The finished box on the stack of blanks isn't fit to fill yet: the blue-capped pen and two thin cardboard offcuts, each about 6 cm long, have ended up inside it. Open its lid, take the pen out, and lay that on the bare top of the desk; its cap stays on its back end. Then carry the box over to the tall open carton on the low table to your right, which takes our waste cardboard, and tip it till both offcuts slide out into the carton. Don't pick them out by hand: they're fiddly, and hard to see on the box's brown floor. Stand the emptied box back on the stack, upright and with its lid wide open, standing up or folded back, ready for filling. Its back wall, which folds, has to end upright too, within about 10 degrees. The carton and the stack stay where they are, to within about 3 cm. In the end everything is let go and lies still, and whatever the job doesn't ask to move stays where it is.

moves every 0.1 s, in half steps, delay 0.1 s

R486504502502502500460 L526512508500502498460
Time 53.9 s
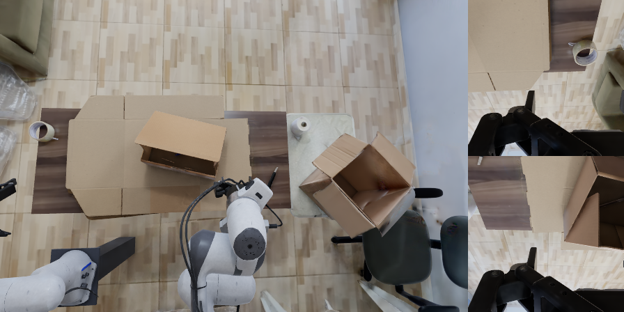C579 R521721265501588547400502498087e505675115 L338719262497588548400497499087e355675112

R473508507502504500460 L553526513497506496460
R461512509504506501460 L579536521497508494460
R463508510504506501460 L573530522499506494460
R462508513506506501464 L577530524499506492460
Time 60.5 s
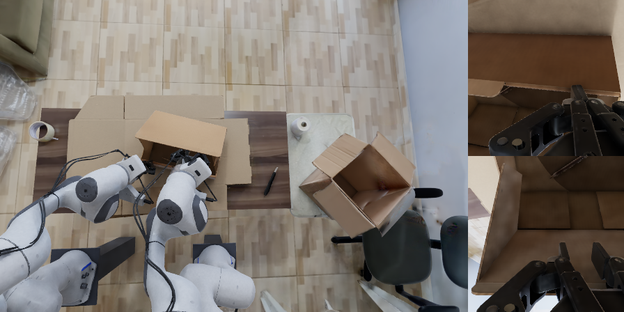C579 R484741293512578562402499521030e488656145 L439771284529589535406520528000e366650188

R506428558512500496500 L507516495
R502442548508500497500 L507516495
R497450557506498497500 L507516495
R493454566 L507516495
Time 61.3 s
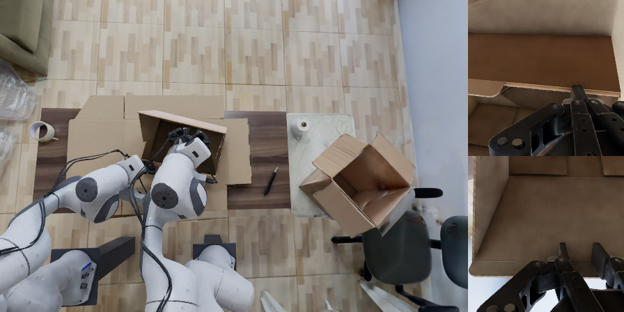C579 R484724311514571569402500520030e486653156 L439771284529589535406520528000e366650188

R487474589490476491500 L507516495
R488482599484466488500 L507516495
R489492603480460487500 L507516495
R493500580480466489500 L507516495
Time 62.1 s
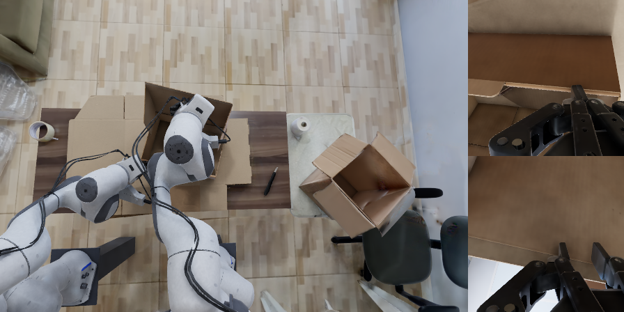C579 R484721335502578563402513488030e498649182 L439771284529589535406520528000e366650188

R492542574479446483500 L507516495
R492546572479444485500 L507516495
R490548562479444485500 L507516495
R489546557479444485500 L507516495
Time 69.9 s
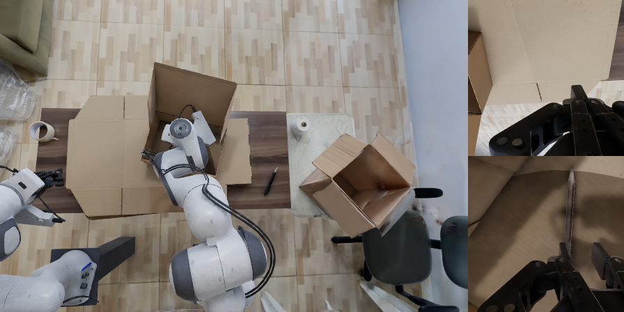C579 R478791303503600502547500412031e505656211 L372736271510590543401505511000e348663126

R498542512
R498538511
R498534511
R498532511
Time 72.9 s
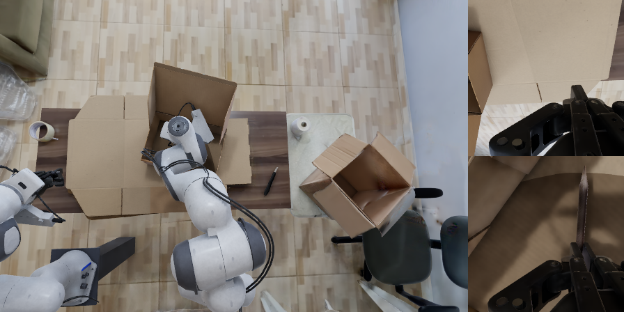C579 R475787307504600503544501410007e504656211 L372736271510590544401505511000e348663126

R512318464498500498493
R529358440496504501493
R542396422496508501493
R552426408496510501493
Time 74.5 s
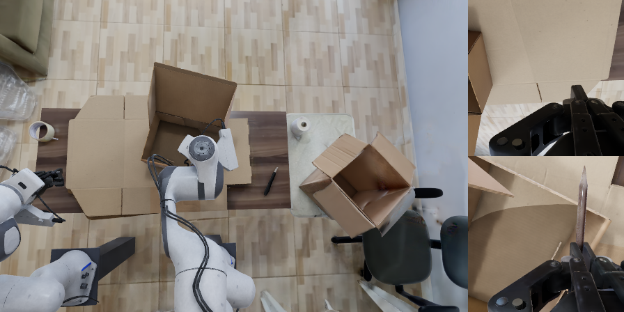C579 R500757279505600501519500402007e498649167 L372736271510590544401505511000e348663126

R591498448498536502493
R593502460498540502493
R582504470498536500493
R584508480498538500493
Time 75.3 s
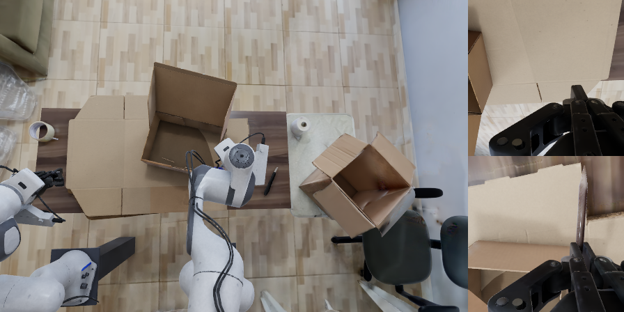C579 R525759275504600499482500402007e498649167 L372736271510590544401505511000e348663126

R585520522500536498493
R583526535500534500493
R580532543500532500493
R582536551500532500493
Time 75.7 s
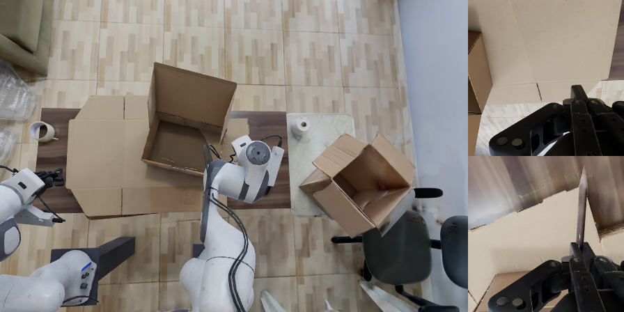C579 R537762278504600499464500407007e502648175 L372736271510590544401505511000e348663126

R560528541498524500493
R554530546498520500493
R552534554500520498493
R555538564500522498493
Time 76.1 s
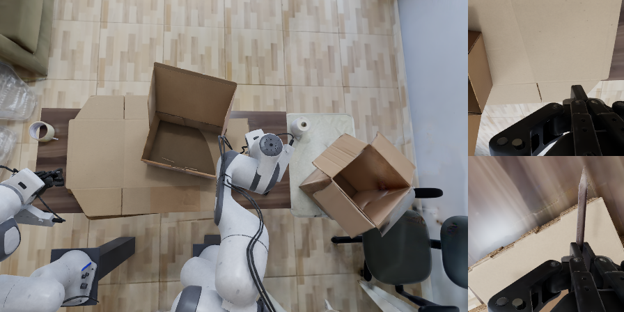C579 R546767285504600498453500412007e508649186 L372736271510590544401505511000e348663126

R545532549500516500493
R545536553500516500493
R546538559500516500493
R550542569500518500493
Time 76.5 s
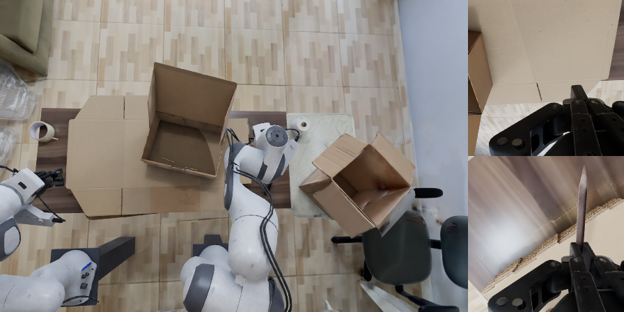C579 R551772292504600497446500416007e513650195 L372736271510590544401505511000e348663126

R540534556500512500493
R542536560500514500493
R545538563500514500493
R548542571502516500493
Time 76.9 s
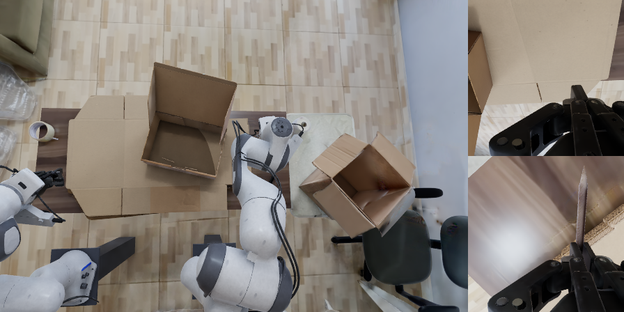C579 R557779301503600496439499421007e520655206 L372736271510590544401505511000e348663126

R540532556502512500493
R540538558500514500493
R540540560500514500493
R544544570500516498493
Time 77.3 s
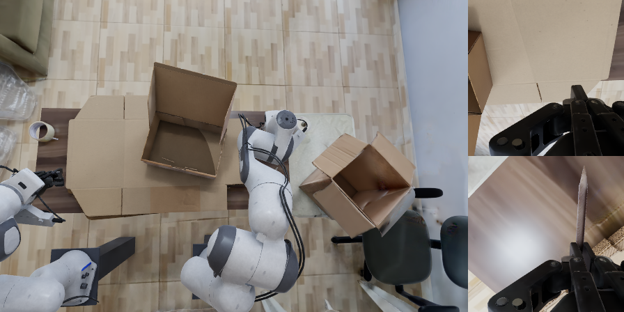C579 R562785308503600496434499425007e525660214 L372736271510590544401505511000e348663126

R536534555500512500493
R529548550500510500493
R525560542500510500493
R523568541502508498493
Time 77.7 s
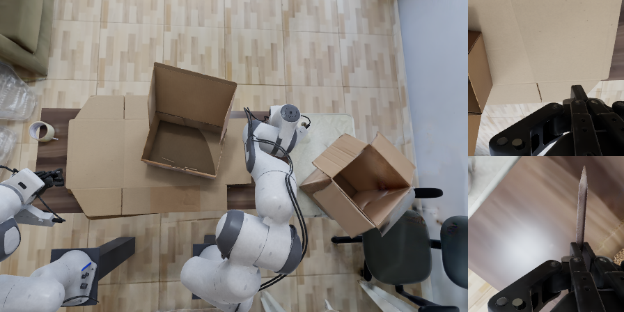C579 R568794316502600496429499430007e530667223 L372736271510590544401505511000e348663126

R518554534502506498493
R512550524
R509540517
R506534511
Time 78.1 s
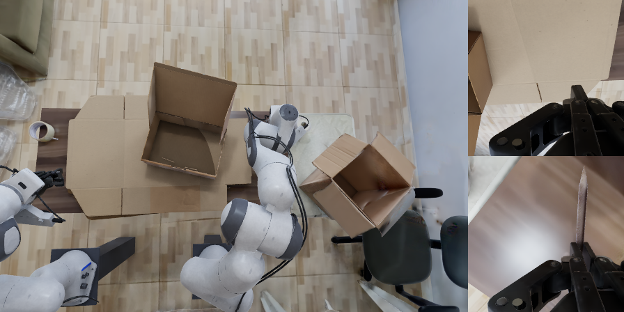C579 R569803319503600496427499432007e533673228 L372736271510590544401505511000e348663126

R506528509
R503522508
R503516508
R503512506
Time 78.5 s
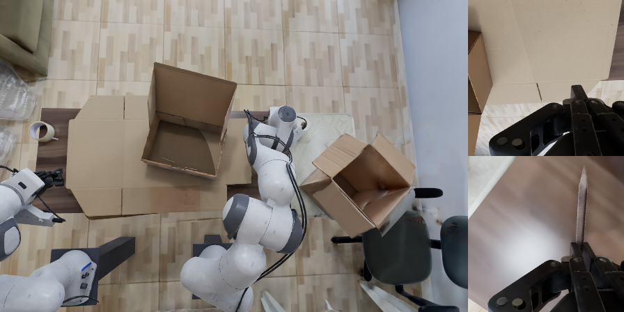C579 R570809320503600496427499432007e534676231 L372736271510590544401505511000e348663126

R505510505
R505510505
R505510505
R503506504
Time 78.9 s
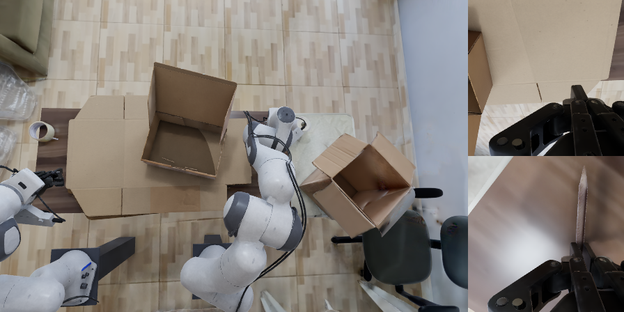C579 R570812320503600496427499432007e535678232 L372736271510590544401505511000e348663126

R503500504
R503494504
R503490506
R503490504
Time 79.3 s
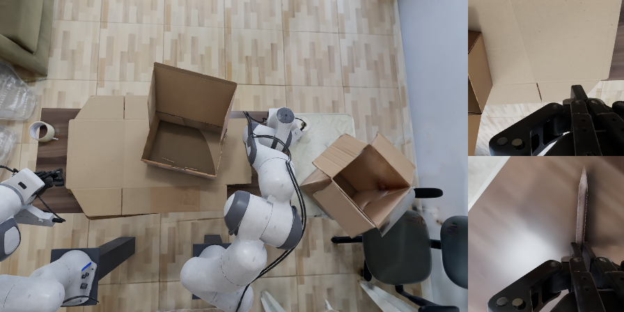C579 R570814320503600496427499432007e535679233 L372736271510590544401505511000e348663126

R502490502
R500492500
R500494498
R499494496
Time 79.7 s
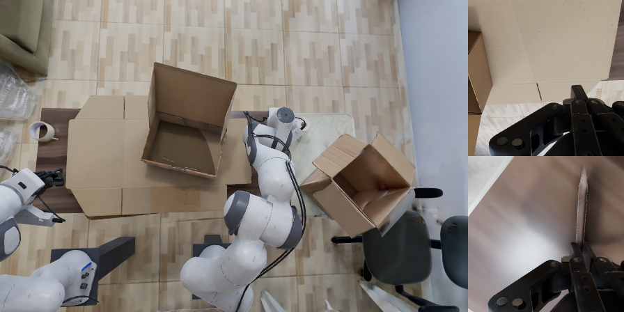C579 R570813321503600497427500432007e535679233 L372736271510590544401505510000e348663126

R499494496
R499494496
R499496496
R497498496
R497500494
R497500494
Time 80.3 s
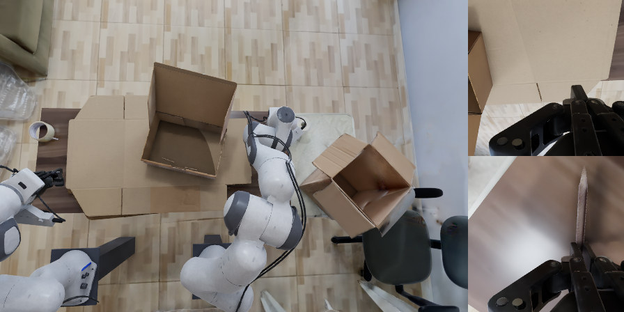C579 R570812321503600497427500432007e535678233 L372736271510590544401505510000e348663126

R497500494
R497500494
R499500494
hold
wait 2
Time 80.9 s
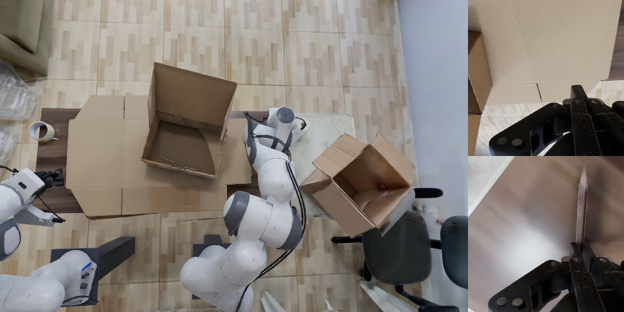C579 R570812320503600496427500432007e535678233 L372736271510590544401505510000e348663126

hold
hold
R500500502500500500524
R500500502500500500524
R500500502500500500523
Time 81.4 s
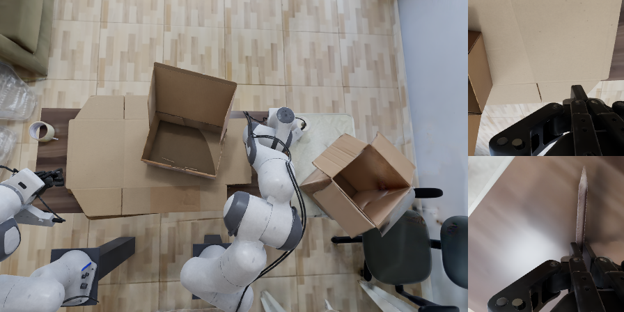C579 R570812320503600496427500432017e535678233 L372736271510590544401505510000e348663126

R500500502500500500514
R500500502500500500506
hold
hold
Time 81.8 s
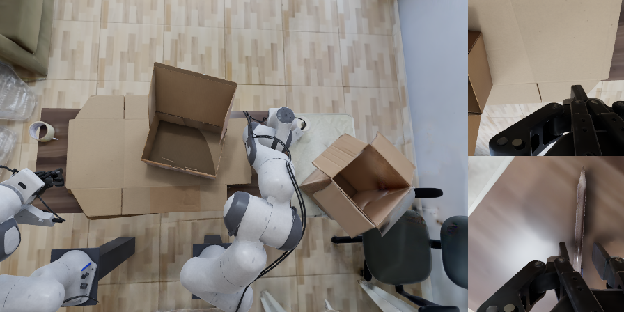C579 R570812320503600496427500432031e534677232 L372736271510590544401505510000e348663126

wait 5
R496454499
R491408495
R470374477500498502500
R446358456
R420364436499496508500
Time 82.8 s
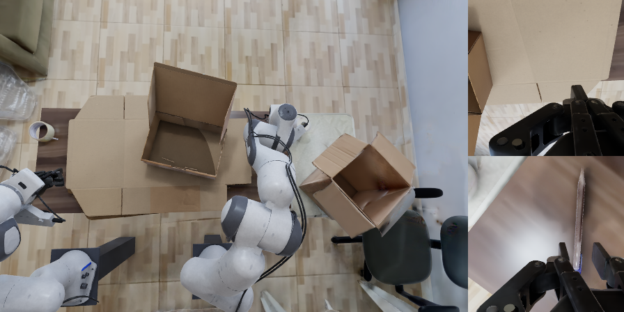C579 R569798321505600498428502431031e531671227 L372736271510590544401506510000e348663126

R406374420500494512500
R394392410503490516500
R389404403503484518500
R395424404505482517500
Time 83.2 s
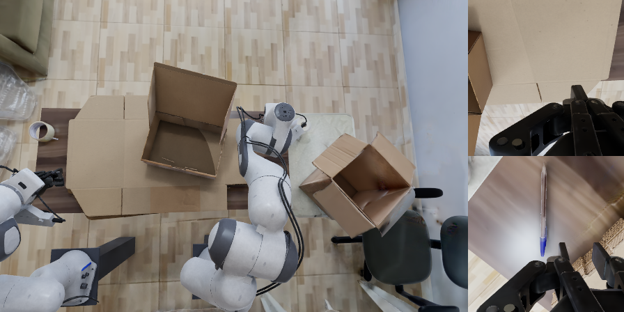C579 R556781313501600500430500429031e523659213 L372736271510590544401506510000e348663126

R406440408505482517500
R415452415507482517500
R440470435504486513500
R441472439504486513500
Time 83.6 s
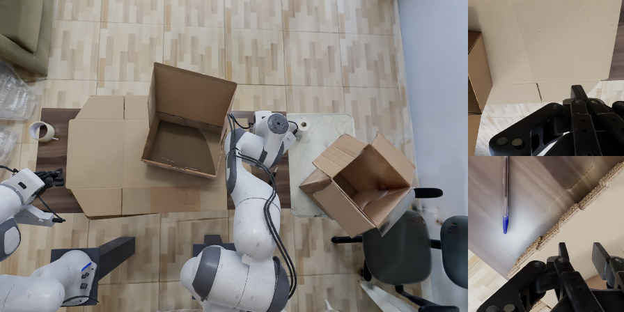C579 R544773304495600502434498425031e516653202 L372736271510590544401506510000e348663126

R437472440505484515500
R427468437507482517500
R441472449506486513500
R437468448506486513500
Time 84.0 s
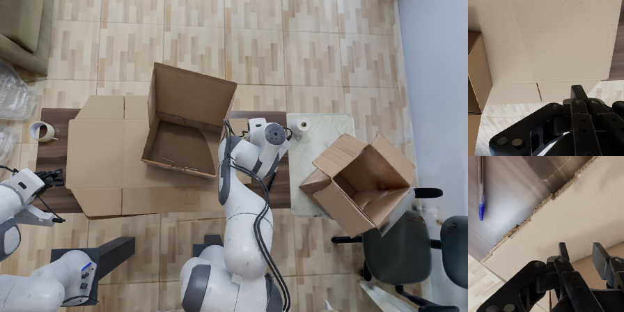C579 R535769296489599504440497420031e510650192 L372736271510590544401506510000e348663126

R430466445506484513500
R419462441509482515500
R435468452508484513500
R433466450508484513500
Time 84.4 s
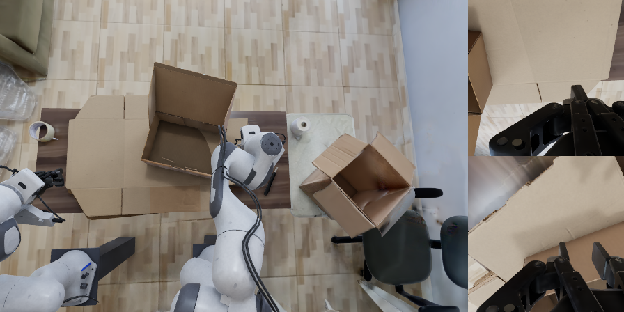C579 R527766290484599506444496417031e506648184 L372736271510590544401506510000e348663126

R430466447509484515500
R421464442509482517500
R438470454508484513500
R434470454509484515500
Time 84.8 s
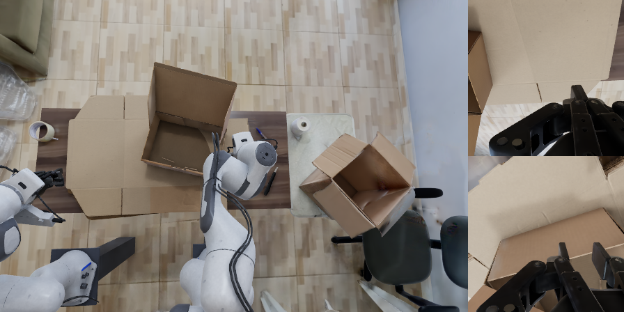C579 R518762283479597507449495414031e501648175 L372736271510590544401506510000e348663126

R428472455511482516500
R417474451512478520500
R435478462511482516500
R428490469511480516500
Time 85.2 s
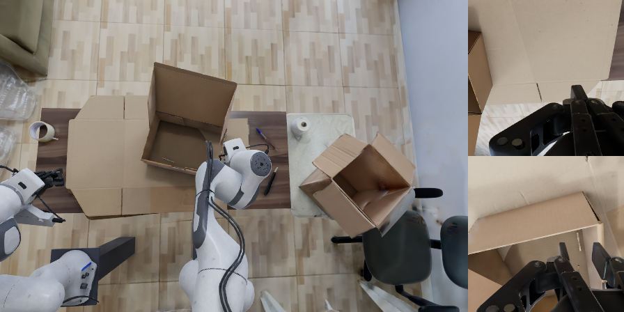C579 R507759276471595508457495410031e499649165 L372736271510590544401506510000e348663126

R419500477513478520500
R411510478514476522500
R431508485511480518500
R445514497511482516500
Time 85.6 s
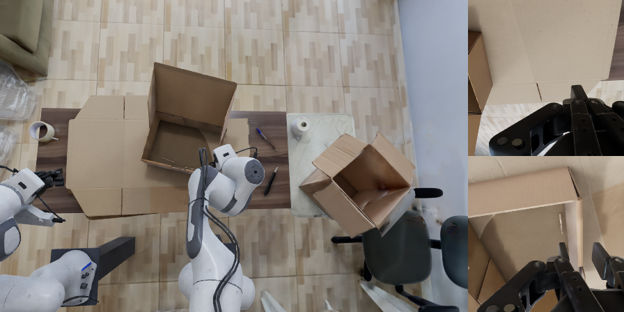C579 R495760272463592508466495406031e499650160 L372736271510590544401506510000e348663126

R455516510512486514500
R460520517512486514500
R465522520512488512500
R471522521510490511500
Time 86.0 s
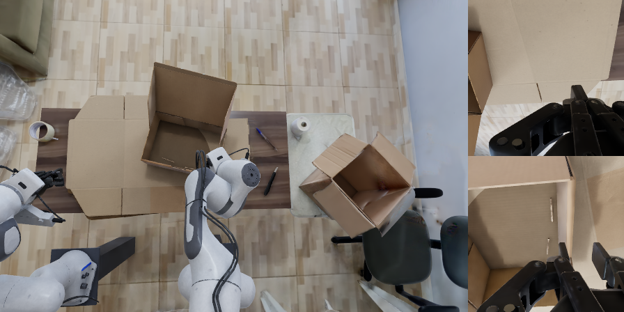C579 R490762272458590509472496404031e500650160 L372736271510590544401506510000e348663126

R477520520510492509500
R479518520509492507500
R481516519509492507500
R481514519507494507500
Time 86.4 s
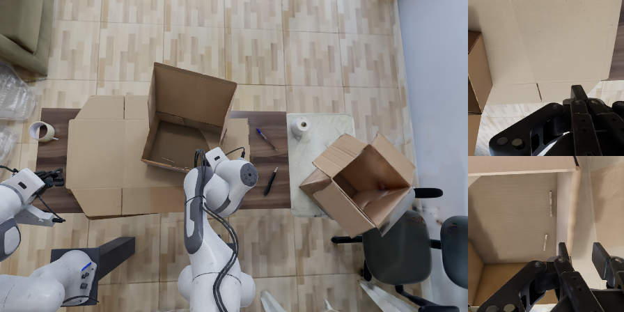C579 R486765272455589509476497403031e501649163 L372736271510590544401506510000e348663126

R481514519507494507500
R485510519507496507500
R489506520507496505500
R495504519507498505500
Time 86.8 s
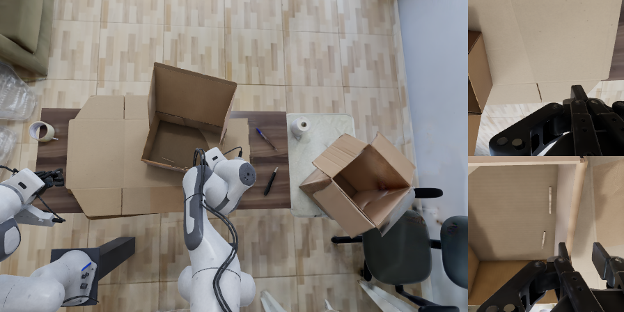C579 R484766272453588508478497403031e502649165 L372736271510590544401506510000e348663126

R495502519507498503500
R495500519507498503500
R495500517507498503500
R496500515505498503500
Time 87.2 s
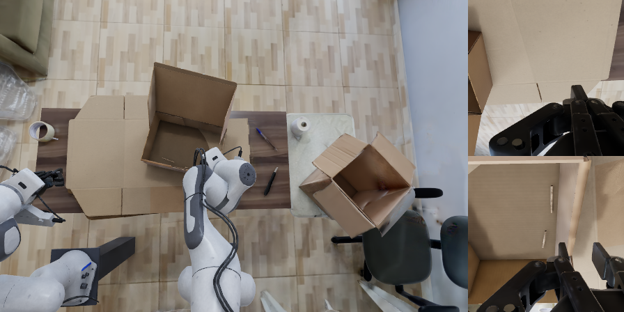C579 R484766273452587509478499402031e502649166 L372736271510590544401506510000e348663126

R498500512
R499500508
R499498506
R499498504
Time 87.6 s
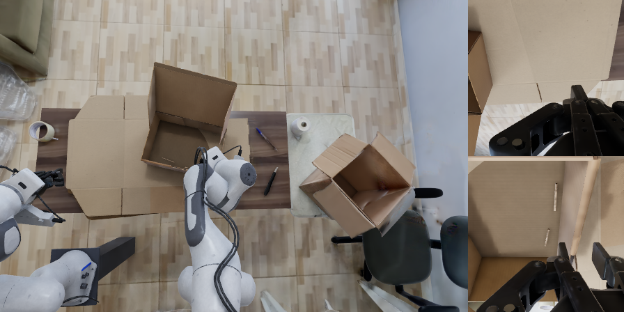C579 R484767274451587510479500402031e502648167 L372736271510590544401506510000e348663126

hold
hold
hold
hold
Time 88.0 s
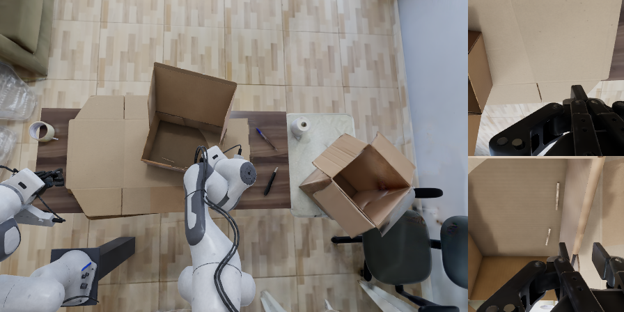C579 R484766275451587510479500402031e502648168 L372736271510590544401506510000e348663126

hold
R486520498
R476536500
R469548499
R477544496
R483542495
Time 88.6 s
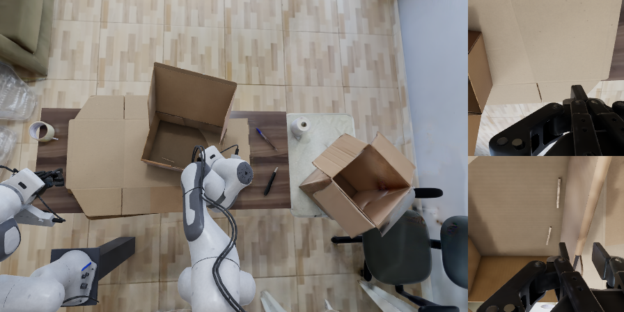C579 R480771276450586510478499402031e503648171 L372736271510590544401506510000e348663126

R487536496
R488532498
R487528496
R489526496
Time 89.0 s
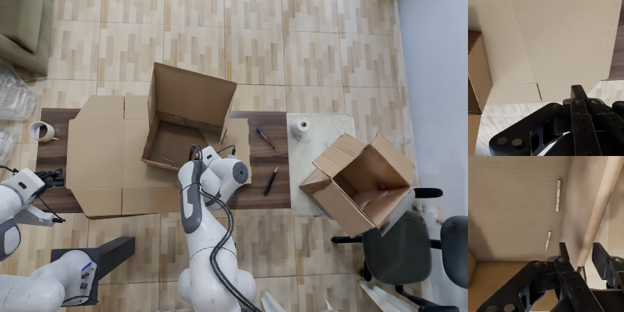C579 R478775276450586510478499402031e503648175 L372736271510590544401506510000e348663126

R489524496
R491522497
R491522497
R493518497
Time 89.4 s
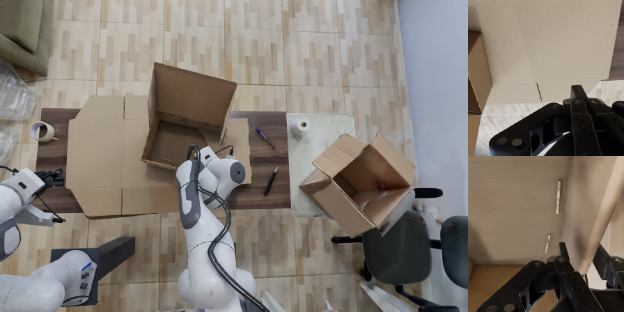C579 R476778276450586510478499402031e503648178 L372736271510590544401506510000e348663126

R495512497
R497508496
R497504496
R498502498
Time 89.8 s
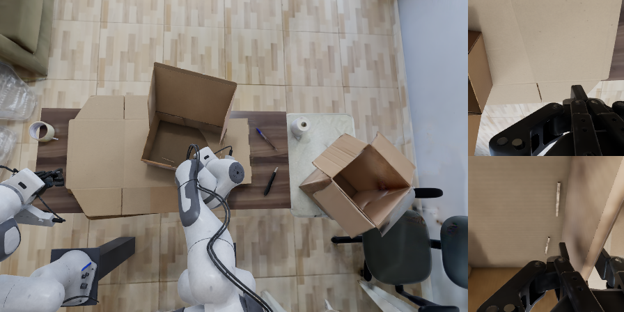C579 R476779276451586510478499402031e503648179 L372736271510590544401506510000e348663126

hold
R501502496
R501502496
R503502495
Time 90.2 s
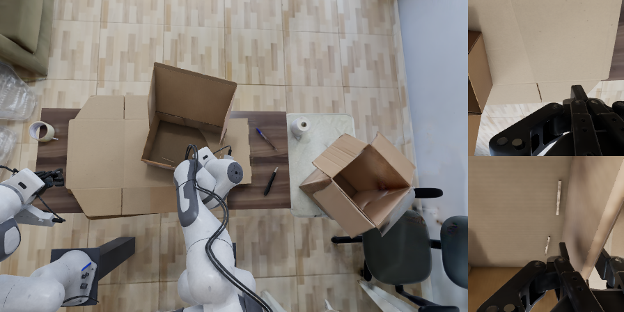C579 R475779276451587510479499402031e503648179 L372736271510590544401506510000e348663126

R504500497
R504500497
hold
hold
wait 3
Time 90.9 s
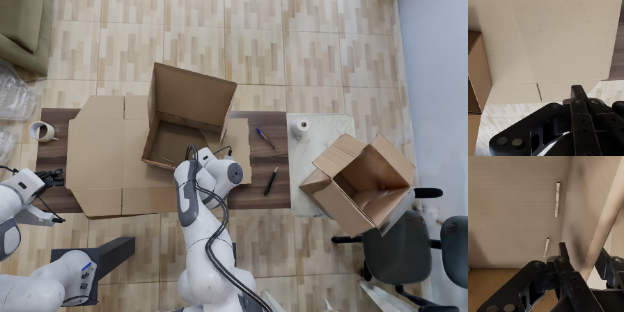C579 R476780276451587510479499402031e503648179 L372736271510590544401506510000e348663126

hold
hold
R500498498502500500469
R500498498502500500469
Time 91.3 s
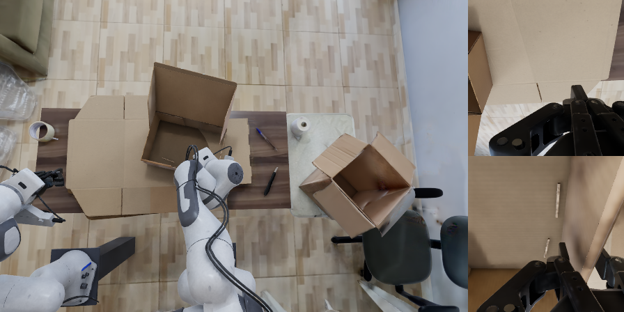C579 R476780276451587510479499402029e503648179 L372736271510590544401506510000e348663126

R500498498502500500471
R500498500500500500481
R500498500500502500490
R500498502500502500490
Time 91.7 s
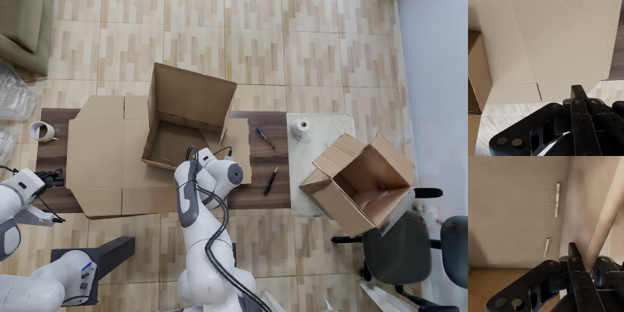C579 R476780276451587511478500402010e503648179 L372736271510590544401506510000e348663126

R500498502500502500490
hold
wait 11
R508452499499506492491
R516404499498514486491
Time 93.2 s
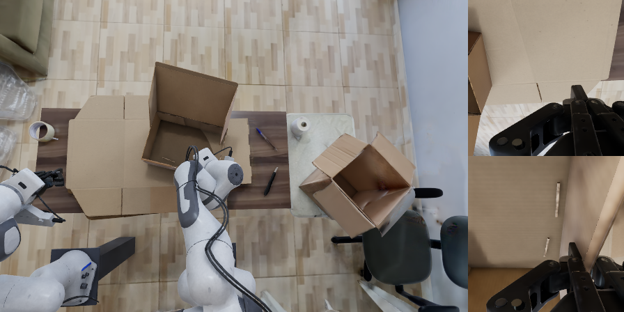C579 R476779276452587511477500403010e503648177 L372736271510590544401506510000e348663126

R538366496496520478491
R551344487496524474491
R581350474493530471490
R602366467492534467491
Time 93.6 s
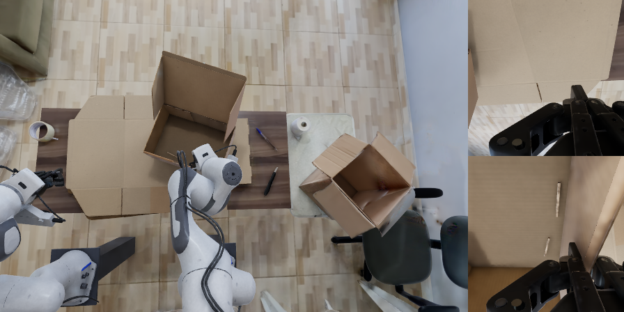C579 R481762277462591515467502406010e500649163 L372736271510590544401506510000e348663126

R619384462490536463491
R627394461488538464491
R632398462488538464491
R632398464487538462490
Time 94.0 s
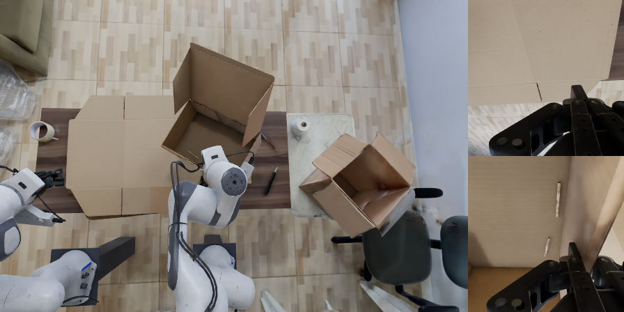C579 R500742272484597518448507415010e492655145 L372736271510590544401506510000e348663126

R632398466487538462491
R630396466486538462491
R632398468486538462491
R634398467486540462491
